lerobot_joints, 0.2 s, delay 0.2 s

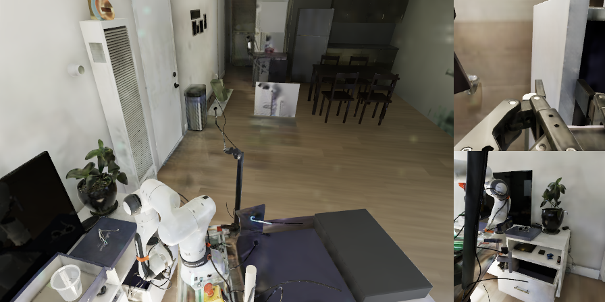R joints -50 88 4 -113 1 206 57, 259 -241 278, 9 -2 -100, 95 -29 10, 36. Camera -61 712 1743, -11 -85 -52, -99 13 0
{"j1.pos": -49.5, "j2.pos": 87.9, "j3.pos": 3.7, "j4.pos": -113.2, "j5.pos": 0.6, "j6.pos": 206.4, "j7.pos": 57.5, "grip.pos": 42}

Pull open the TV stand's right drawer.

{"j1.pos": -46.4, "j2.pos": 85.5, "j3.pos": 1.4, "j4.pos": -117.0, "j5.pos": 4.2, "j6.pos": 202.6, "j7.pos": 58.8, "grip.pos": 41}
